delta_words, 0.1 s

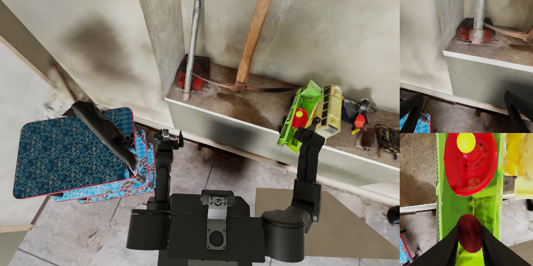R 524 1023 401, 6 87 49, 89 18 -43, 28. L -145 1010 408, 8 36 93, 100 -4 -7, 99. Camera 1170, 0 93 37, 100 -1 0

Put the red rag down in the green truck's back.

R down 3 near 1 tipaway 0 close 6 L right 0
